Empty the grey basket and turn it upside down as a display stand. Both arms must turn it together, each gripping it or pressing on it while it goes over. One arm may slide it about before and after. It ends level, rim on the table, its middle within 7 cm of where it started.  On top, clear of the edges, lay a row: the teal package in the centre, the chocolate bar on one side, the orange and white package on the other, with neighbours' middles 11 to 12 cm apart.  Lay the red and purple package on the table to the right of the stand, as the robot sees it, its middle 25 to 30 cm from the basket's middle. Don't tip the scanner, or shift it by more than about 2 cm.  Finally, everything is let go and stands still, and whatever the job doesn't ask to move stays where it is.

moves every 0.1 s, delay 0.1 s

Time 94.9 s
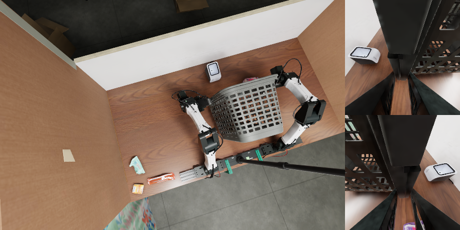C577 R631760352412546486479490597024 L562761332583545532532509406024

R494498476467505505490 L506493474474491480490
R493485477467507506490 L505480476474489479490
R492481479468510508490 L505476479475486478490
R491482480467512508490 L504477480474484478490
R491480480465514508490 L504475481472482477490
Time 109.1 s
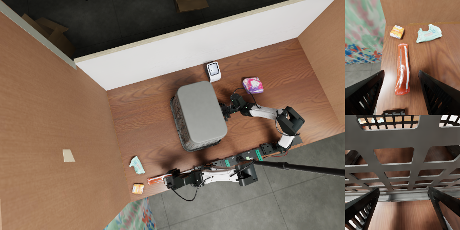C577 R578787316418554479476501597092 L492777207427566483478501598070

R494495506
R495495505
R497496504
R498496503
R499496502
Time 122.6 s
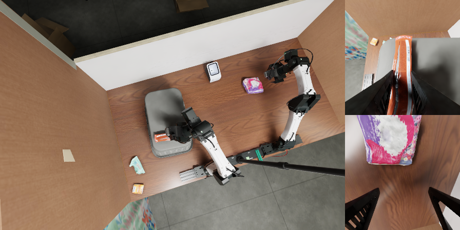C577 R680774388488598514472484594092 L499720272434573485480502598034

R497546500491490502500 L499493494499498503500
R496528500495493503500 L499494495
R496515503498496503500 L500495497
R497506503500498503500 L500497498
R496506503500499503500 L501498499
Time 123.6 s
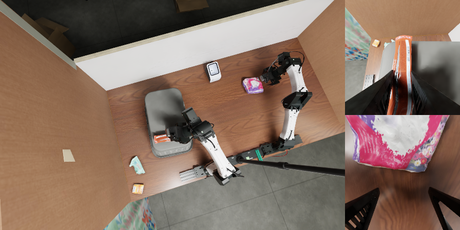C577 R681789388486599502461493592092 L499718271432571483478502598034

R500503500
R501502501
R501499501
R501498500
R501498500
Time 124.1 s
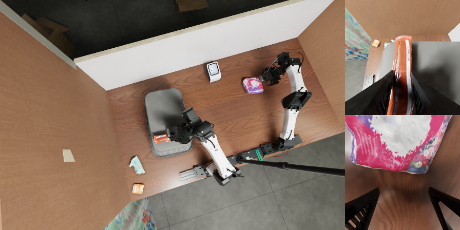C577 R680790388485599501461494592092 L499718271432571483478502598034

R501498499
R501498500
R501498499
R501498499
R500498499
R497502494497498499500 L499505500
R494506488494497499500 L499510500
R488507486494496499500 L498514500
R483508486494496498500 L498518499
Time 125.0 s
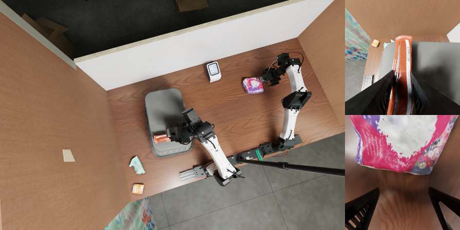C577 R681791386485599497461496592092 L499718271431571484478500598034

R477505484496497498500 L499518499
R471499486499497498500 L500516499
R462492483 L500511499498501498540
R455486480 L499508499499501499540
R449485476 L499504500499501499522
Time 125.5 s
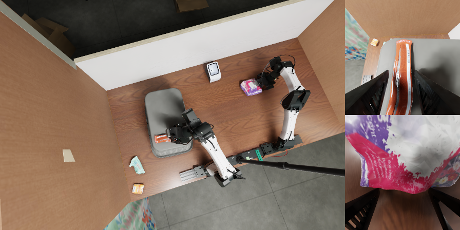C577 R673796379486598490457503590092 L499722271431571484478501598052

R445487473 L500502499
R444490472501501499500 L500489500498501498500
R444491471 L499476500
R445492471 L494471503501501500500
R445491471502503500500 L492479504502502500500
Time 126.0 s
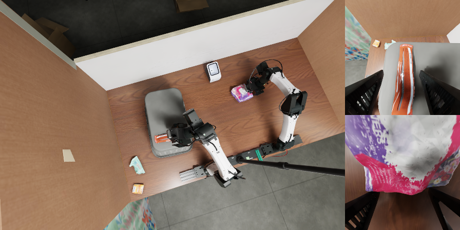C577 R650794367487599490454503589092 L500715269431570485478499598074

R444491471502503500500 L485486496503500499500
R444491471502503500500 L480488489504499499500
R444491471501503500500 L470493477506496499505
R444492470 L463496469509496499505
R445492471502503501500 L458505455508496498500
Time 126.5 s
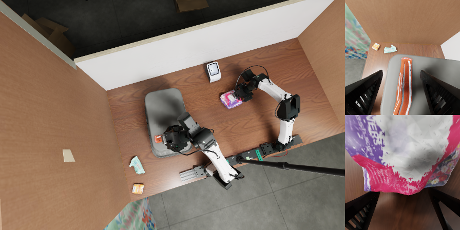C577 R627794354488599490452503588092 L491706263428568487472488595077

R444492471502502501500 L458516448506499496500
R445491471 L457534445501503492500
R443491472502502501500 L456548446499507490500
R441491475502503501500 L459562449497513488500
R442496474502503500500 L463568452496517488500
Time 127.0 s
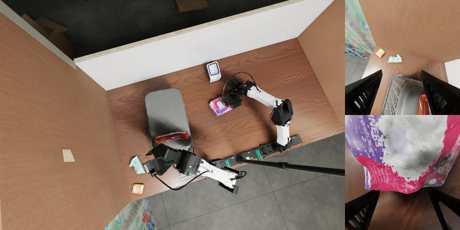C577 R605792342487599492451501587092 L471711236429568484459478588078

R444503472 L468573456495522489505
R446507471500503498500 L471578459495525490505
R449506473 L475587462495528491500
R452505475500502498500 L477594463495530491500
R461505481 L484596464494532494500
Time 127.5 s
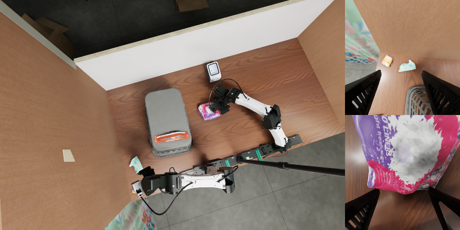C577 R584791331486599492450500586092 L458733213430570487468485593083

R467506485 L488594463494533498500
R480507492501502499500 L495588467493532501500
R489507496 L500582472493531503500
R495506498 L504567484494527503500
R497506498 L507553491496523503500
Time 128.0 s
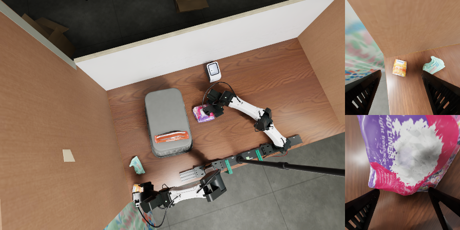C577 R574791326486599491450501587092 L451767190426568500496497600083

R507504504 L506534502498518502500
R517502509 L506523507501513501500
R527496513 L505517510502510500500
R536488517 L505516508503507499500
R542473524 L506517506503505498500
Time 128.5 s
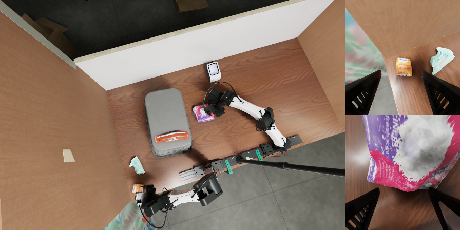C577 R578792327488599490451503587092 L451773188424565507510502599083

R543456526503499501500 L506517505503505498500
R541441526504498503500 L505515504503504498500
R540436526505497504500 L503509503502502499500
R532448522504497503500 L501503502
R522457520505497504500
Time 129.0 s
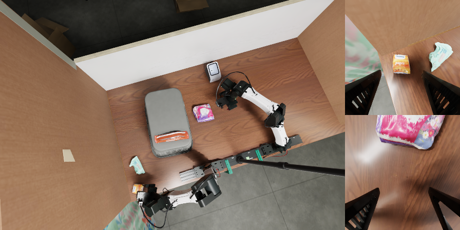C577 R596779337491599489454506588092 L453777189426566512514499599083

R510470512505497504500
R503477506505497504500
R499480503504497504500
R499480502504498503500
R499480502504498503500
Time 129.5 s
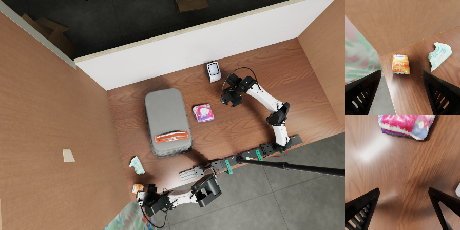C577 R601775340491599489452505588092 L453777189426566512515499599083

R498481503504499504500
R499484503504499503500
R499488502503499502500
R500495501
hold
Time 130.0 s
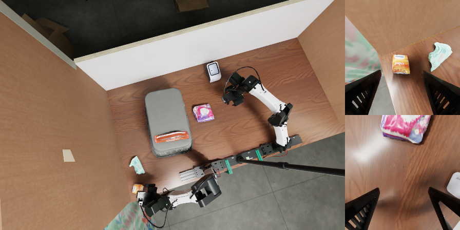C577 R600769341487599492451500587092 L453777190426566512515499599083

R501503500
R501502500
R501503500
R501502500
R501502500
R501502500
R501502500
R501502500
R500502500
R500502500 L494509500
R500502500 L488518501
L483528502501498499500
R500502500 L480530503501496498500
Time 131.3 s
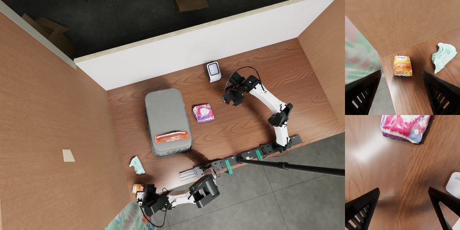C577 R600769341487599493450500587092 L451781188425565510514500599083

L478527504501496499500
L477522503501496500500
L478517500
L478513499
L480507499
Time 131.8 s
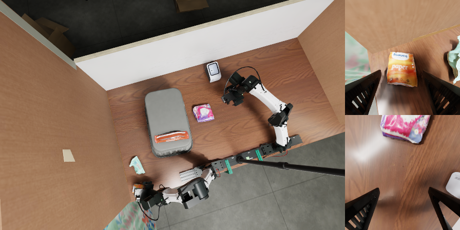C577 R600769341487599493450500587092 L446795190427567508510498600083

L483504500
L486498501499500502495
L489498501499500501495
L491497502500500501492
L491497503500501501492
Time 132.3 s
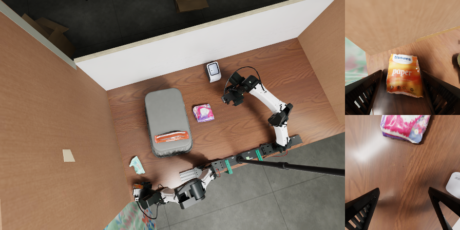C577 R600769341487599493450500587092 L443797189426567507509499600079

L491497503500501501492
L491497503500501501492
L493497502500501501492
L496498501500500500492
L498498499500500500492
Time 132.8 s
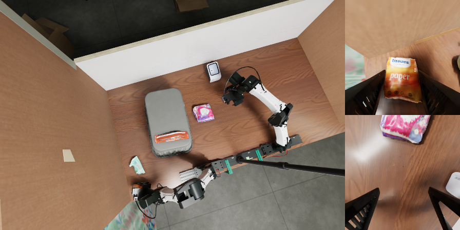C577 R600769341487599493450500587092 L442797190426566507509500600062

L498498499500500500492
L499498500500500500492
L499499500500500500492
L500499500500500500492
L500499500500500500492
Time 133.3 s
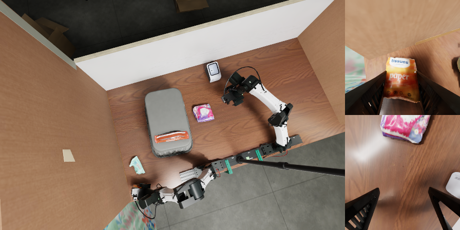C577 R600769341487599493450500587092 L441797190426566507509499600053

L500499500500500500495
L500499500500500501495
L501485502500500500506
L503471504
L510450513502502500500
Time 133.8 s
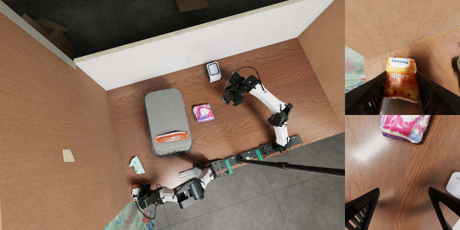C577 R600769341488599493450500587092 L442797190427568508509498600053

L515431521502503502500
L513419530501506505500
L513421538501508506500
L505425547501511506500
L496424552500513507500
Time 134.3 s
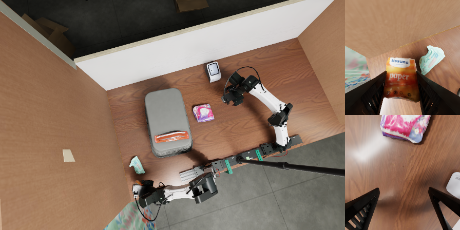C577 R600769341488599493450500587092 L449776201432572514515494599053

L487417558500515510500
L484413562500516512500
L489413565501516512500
L494415568502516511500
L501416569502516511500
